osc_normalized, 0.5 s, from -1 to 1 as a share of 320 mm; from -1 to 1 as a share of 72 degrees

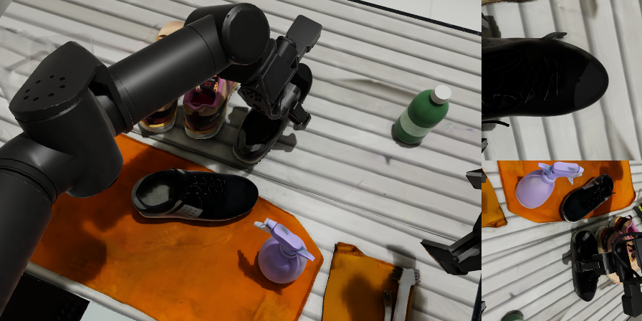R 374 -187 265, 19 54 -82, 94 -34 0, 106. L 543 79 50, 16 -5 -99, -22 -98 1, 100. Camera 163 16 826, 32 11 -94, 33 -94 0

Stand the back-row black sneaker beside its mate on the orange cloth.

[0.000, 0.000, 0.000, 0.000, 0.000, 0.000, -0.99, -0.003, 0.004, -0.003, 0.004, 0.000, -0.001, -0.88]
